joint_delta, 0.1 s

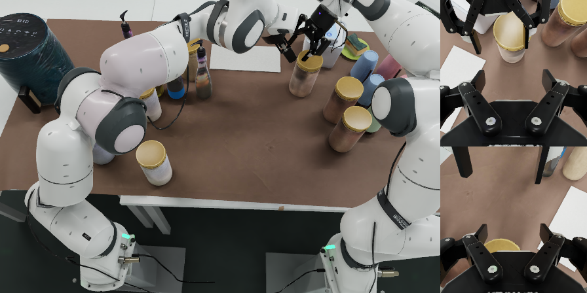R joints -4 27 11 -80 27 91 -117, 605 -206 209, -32 49 -81, 85 52 -2, 82. L joints -37 25 -12 -83 -10 136 27, 564 -164 256, 20 -47 -86, -91 -42 2, 82. Camera -196 18 1077, 44 2 -90, 5 -100 0

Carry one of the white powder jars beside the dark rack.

R520450511428532554551499 L556407467378411512616501
